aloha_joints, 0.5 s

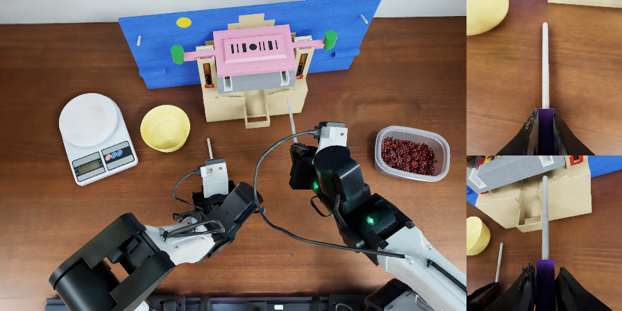R joints 32 64 36 -10 10 32, 305 -87 167, 76 28 -59, 9 -94 -33, 13. L joints -48 96 29 10 -38 -45, 285 89 20, 74 11 -67, 18 -98 4, 14. Camera 29 38 895, 35 1 -94, -1 -100 -1
[-0.842, 1.673, 0.508, 0.167, -0.671, -0.792, 0.14, 0.558, 1.112, 0.629, -0.166, 0.171, 0.562, 0.14]

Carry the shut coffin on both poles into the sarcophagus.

[-0.831, 1.703, 0.519, 0.162, -0.691, -0.784, 0.00, 0.558, 1.112, 0.629, -0.166, 0.171, 0.562, 0.00]
